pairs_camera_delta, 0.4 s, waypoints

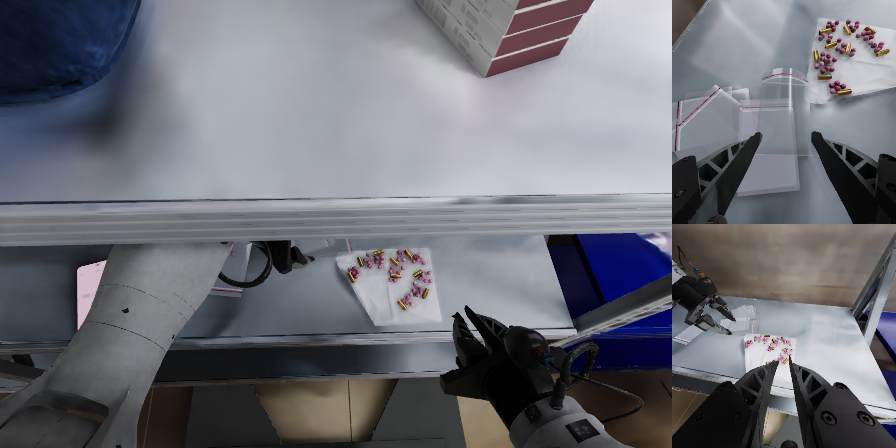R 173 124 532, -20 -43 88, 98 -17 14, 19. L -57 36 719, 43 29 86, 30 85 -43, 67. Camera 668, 3 -47 -88

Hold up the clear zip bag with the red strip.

L: position x=+0 y=-3 z=-5 grip=-13
